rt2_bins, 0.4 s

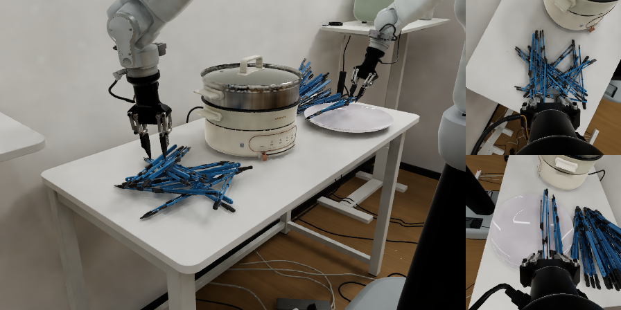R 519 -455 60, 14 42 -90, 99 -1 14, 23. L 565 418 107, -2 -10 -100, -88 -47 6, 35. Camera -132 948 483, 61 -69 -40, -75 -66 0

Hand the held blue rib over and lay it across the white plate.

0 130 125 119 128 128 128 255 132 136 121 129 128 131 155
